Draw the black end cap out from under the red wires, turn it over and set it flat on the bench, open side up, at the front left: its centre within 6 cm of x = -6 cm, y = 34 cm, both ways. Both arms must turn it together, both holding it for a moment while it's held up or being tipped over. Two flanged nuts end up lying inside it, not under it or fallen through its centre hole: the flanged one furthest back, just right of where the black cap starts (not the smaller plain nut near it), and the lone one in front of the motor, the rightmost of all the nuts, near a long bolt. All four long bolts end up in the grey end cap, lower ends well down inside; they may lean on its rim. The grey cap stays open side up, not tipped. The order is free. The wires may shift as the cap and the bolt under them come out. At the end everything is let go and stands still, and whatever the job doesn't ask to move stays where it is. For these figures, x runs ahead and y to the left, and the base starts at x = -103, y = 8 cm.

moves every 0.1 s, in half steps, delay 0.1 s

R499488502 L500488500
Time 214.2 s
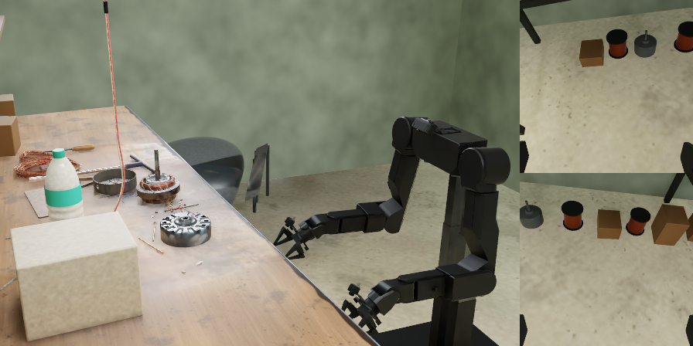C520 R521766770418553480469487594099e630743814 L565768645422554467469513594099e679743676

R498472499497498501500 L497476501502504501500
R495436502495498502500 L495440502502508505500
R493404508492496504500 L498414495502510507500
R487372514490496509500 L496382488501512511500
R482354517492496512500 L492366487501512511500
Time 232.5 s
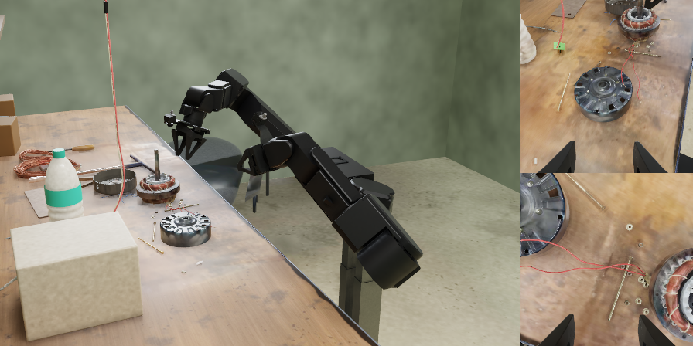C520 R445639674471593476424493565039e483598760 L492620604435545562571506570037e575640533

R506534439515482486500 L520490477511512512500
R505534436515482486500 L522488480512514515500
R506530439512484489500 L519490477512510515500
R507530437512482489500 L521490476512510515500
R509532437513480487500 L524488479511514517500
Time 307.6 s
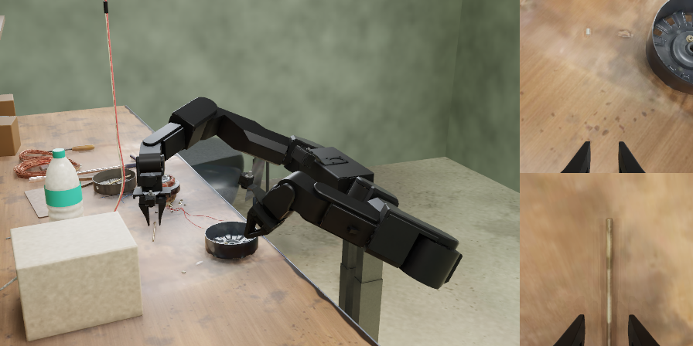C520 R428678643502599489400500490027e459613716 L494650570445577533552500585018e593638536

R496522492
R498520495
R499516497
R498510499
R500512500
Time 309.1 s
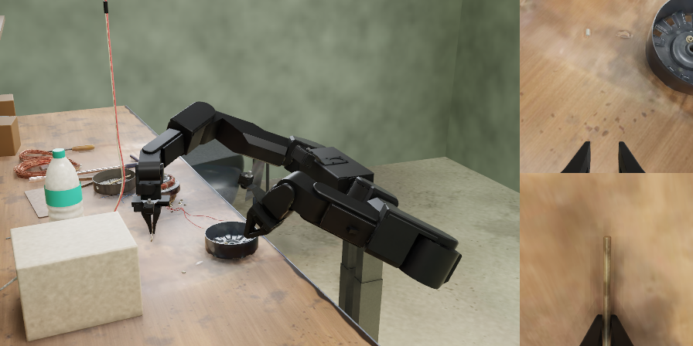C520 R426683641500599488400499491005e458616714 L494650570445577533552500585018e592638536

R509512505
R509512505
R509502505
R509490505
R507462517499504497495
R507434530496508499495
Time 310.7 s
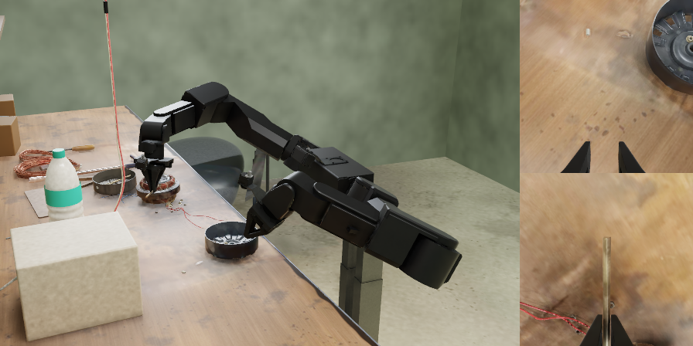C520 R422661672492598484403496525005e468606743 L494650570445577533552500585018e592638536

R476468532494514500495
R461466533494518500495
R441456541492524504495
R460464531492516504495
R459470534492516504495
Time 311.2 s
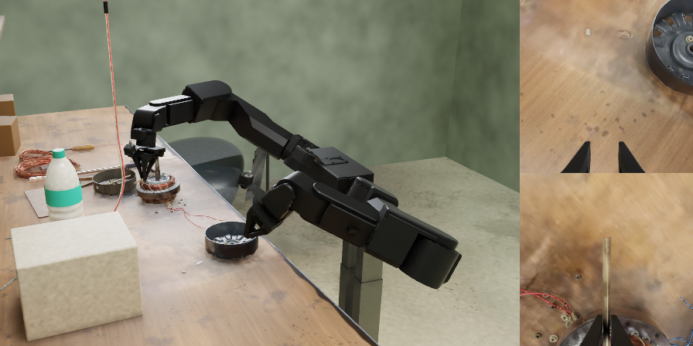C520 R415656678490598483407497536005e469605747 L494650570445577533552500585018e592638536

R450472542492520504495
R436472550490524503495
R457480540493516502495e497512514
R461490546494518500495
R457496553491520501495
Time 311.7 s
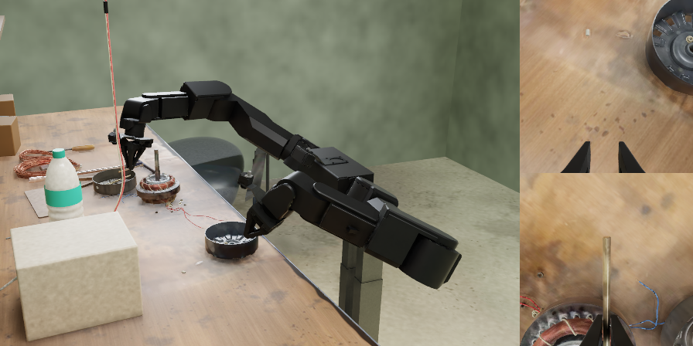C520 R404652686485597481412496548005e469606748 L494650570445577533552500585018e592638536

R448492567492524504495
R464494551495518502495
R469498553494516500495
R467504560494518500495
R458506579493526502495
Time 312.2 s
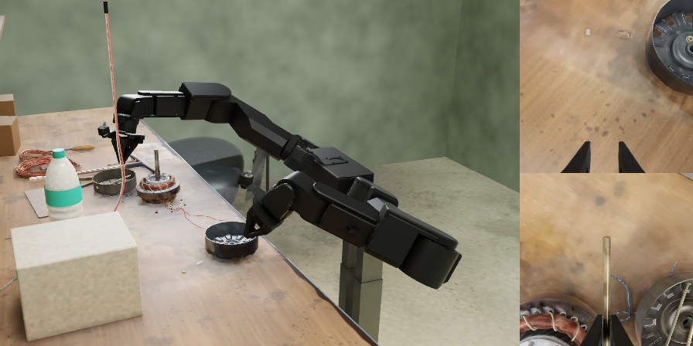C520 R394651697481596479421498561005e469609751 L494650570445577533552500585018e592638536

R472504562496518501495
R478506558496516501495
R475508561495518502495
R475512574496520501495
R479510567494518498495e502522530
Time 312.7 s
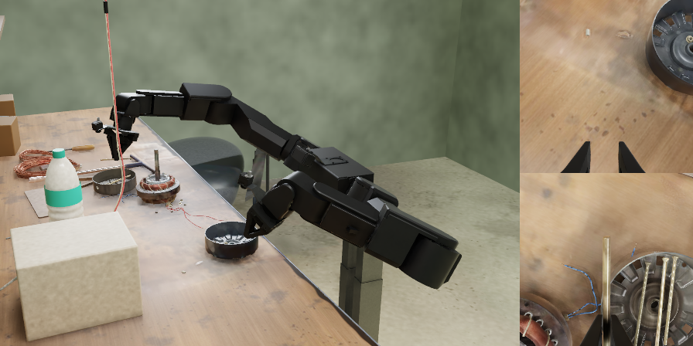C520 R388652709476595479429498571005e469611755 L494650570445577533552500585018e592638536

R484512552496512501495e502522526
R488512534495508502495
R493510533497508501495
R494510530496506499495
R495510528496506499495
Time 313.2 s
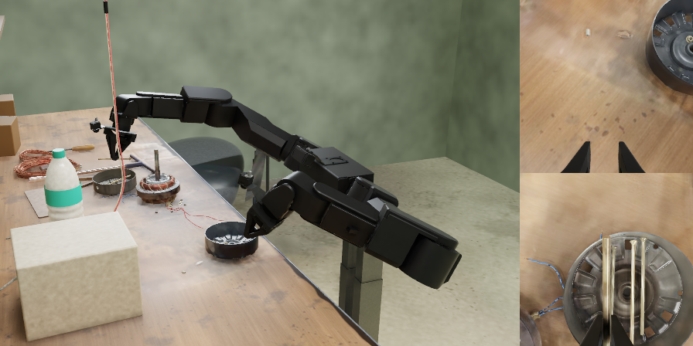C520 R385655718474594480435499576005e470614758 L494650570445577533552500585018e592638536

R495508528496506501495
R497504522
R500508519
R499512516
R501516515
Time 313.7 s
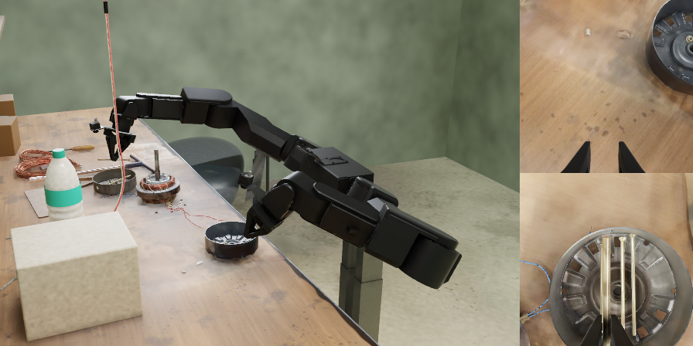C520 R384657721473594479437500578005e470615760 L494650570445577533552500585018e592638536

R502512513
R502506511
R503504510
R504504506
R504504508
R503504510
R503504510
R503504510
R503504510
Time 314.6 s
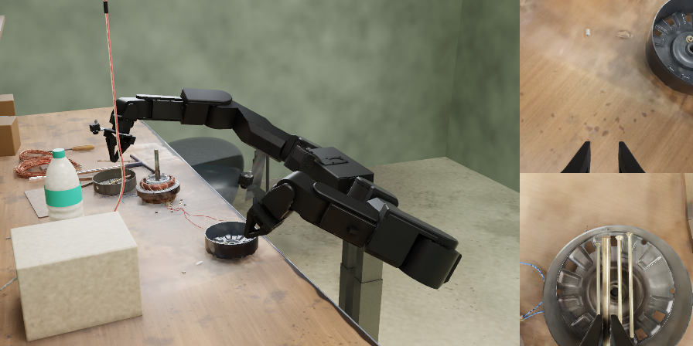C520 R384658722473594479438500578005e469616760 L494650570445577533552500585018e592638536

R502502505
hold
R503500497
R503500497
R503500497
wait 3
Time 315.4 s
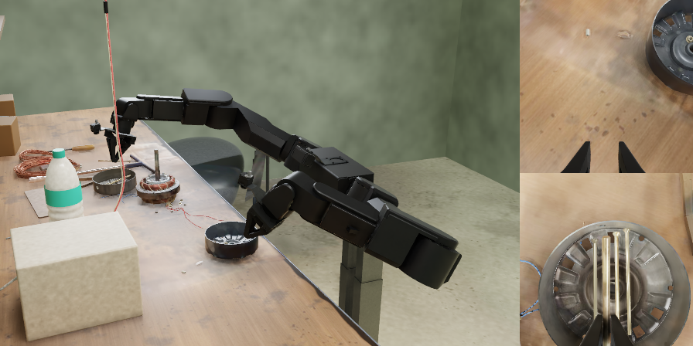C520 R384658723473594478438500578005e470616761 L494650570445577533552500585018e592638536

hold
hold
R497508497
R495516496
R494536494
R494550492
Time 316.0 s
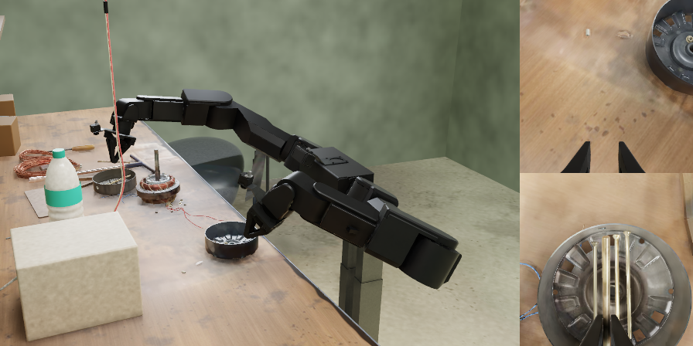C520 R383660723472593478438500578005e470617761 L494650570445577533552500585018e592638536

R499556496
R504554499
R505544504
R505538504e495526513
R504526501e497522509
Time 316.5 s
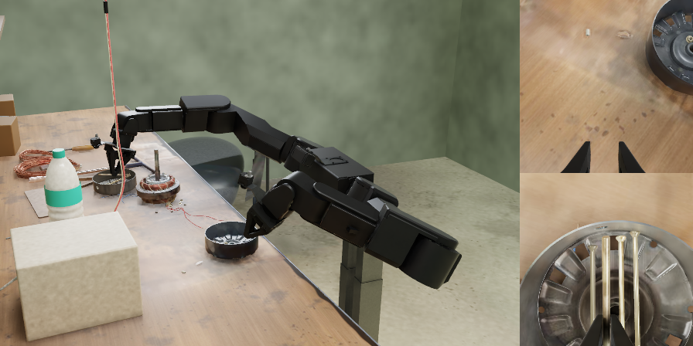C520 R383671722473594479438499578005e468621762 L494650570445577533552500585018e592638536

R504516493
R500502494498500499514
R500500494500500500513
R500500494500500500510
R500500494
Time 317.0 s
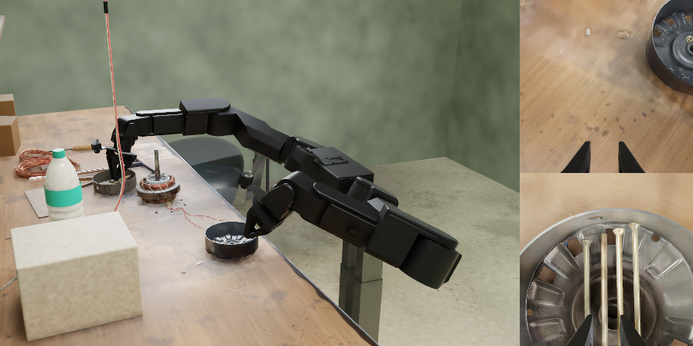C520 R383674723473594480438500579017e468623763 L494650570445577533552500585018e592638536

R498498493
R498498493
R500488494500498500513
R500476494500498500513
R510452495494494504507
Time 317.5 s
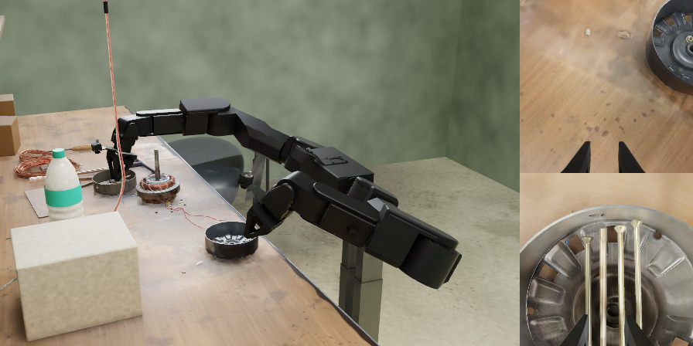C520 R384674723475595480438500578025e468623764 L494650570445577533552500585018e592638536

R520432498489490507500
R537430504483480511500
R550450509480474510500
R561474515478472509500
R561480513477470511500
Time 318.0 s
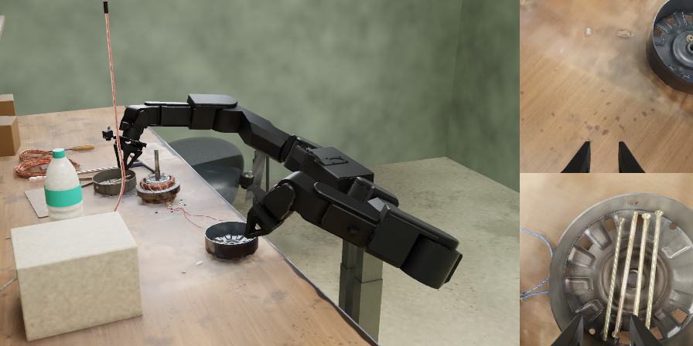C520 R393664725474590465424503565029e476624774 L494650569445577533552500585018e593638536

R564488510478468509500
R561494506480468510500
R560504504479468512500
R559514506478470509500
R557530507481470506500
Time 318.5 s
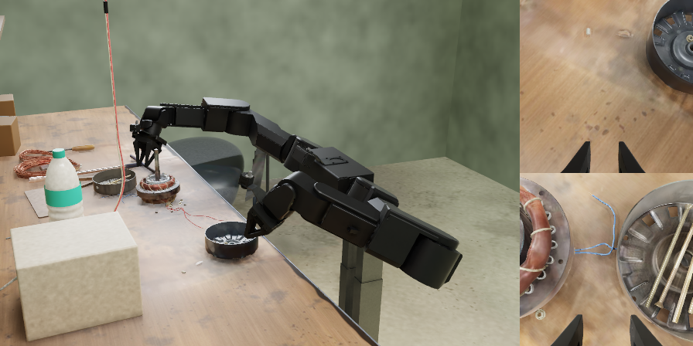C520 R409665728479579443408504539029e486631786 L494650569445577533552500585018e593638536

R554536504481470506500
R550536496483470507500
R542538495485476506500
R527528497488484504500
R518522491493490502500
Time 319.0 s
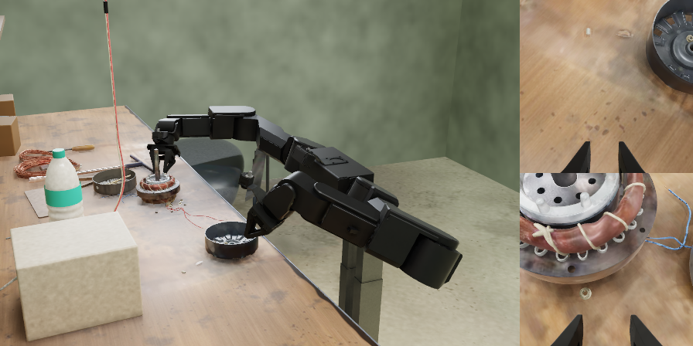C520 R420673727490569428401502516029e490636791 L494650569445577533552500585018e593638536

R512518485495494502500
R512518483497492501500
R511516487498494499500
R505512491497496501500
R507508492
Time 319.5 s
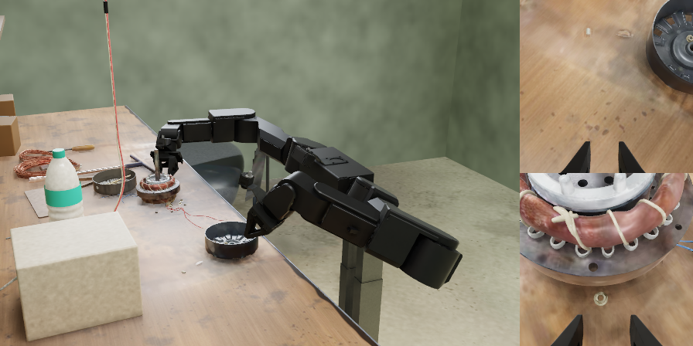C520 R423677725493567426401501511029e490638792 L494650569445577533552500585018e593638536

R503508491
R502508488
R503512486
R501508490
R500502494
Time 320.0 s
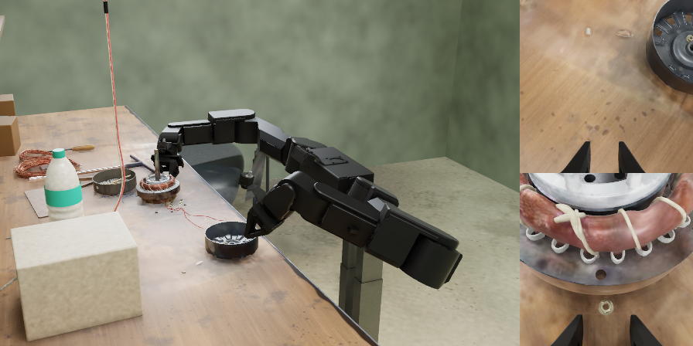C520 R424680723493566425400501510029e490639792 L494650569445577533552500585018e593638536

R499498496
R499498496
R499498496
R499498496
R499498496
R499500496
R499500496
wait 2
R499500497491498501500
R499502497485496501500
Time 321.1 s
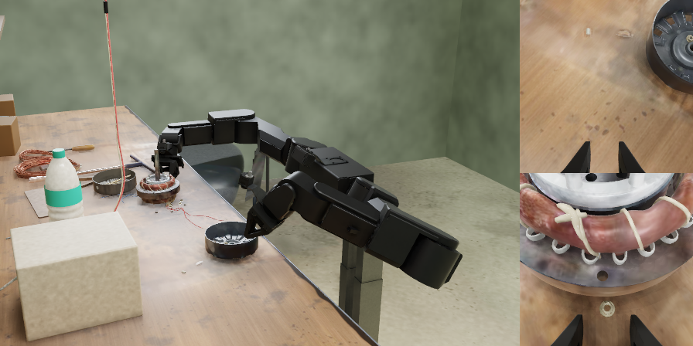C520 R424680722493565424400501509029e489640792 L494650569445577533552500585018e593638536

R494508504487498500500
R489506509487500502500
R489502509491502501500
R489502509
R492498506
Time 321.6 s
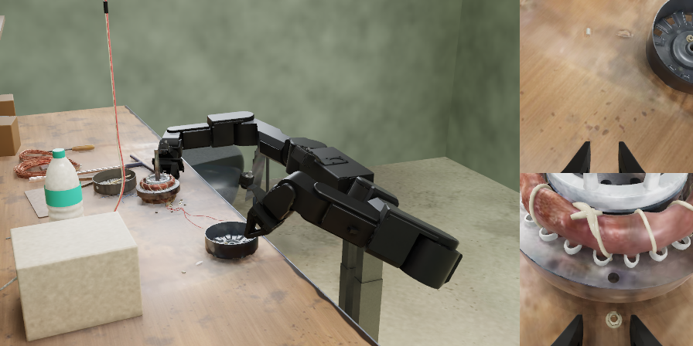C520 R424681721496556418400501505029e489641792 L494650569445577533552500585018e593638536

R492498506
R492498506
R492498506
R492498506
R492498506
R492498506
R492498506
R492498506
R494498506
R497500503
hold
